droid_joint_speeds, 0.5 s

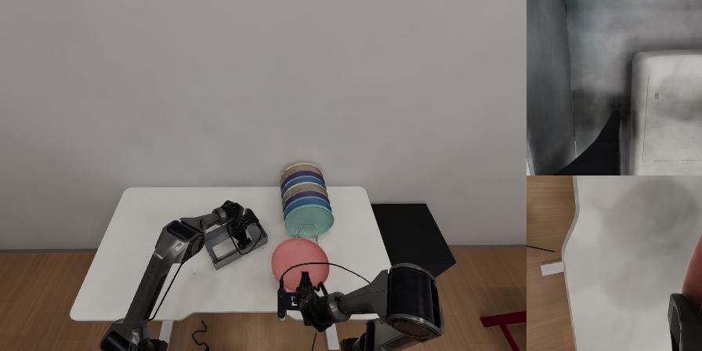R joints 69 89 -19 -69 30 42, 160 -155 140, 46 0 -89, 89 0 46, 4. L joints -29 146 -103 -1 49 27, 408 67 21, 0 -3 -100, -84 -54 2, 74. Camera -96 -31 1005, 66 0 -75, -1 -100 0

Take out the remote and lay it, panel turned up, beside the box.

[0.00, 0.00, 0.00, 0.00, 0.00, 0.00, 1.00, 0.00, 0.00, 0.00, 0.00, 0.00, 0.00, 0.38]
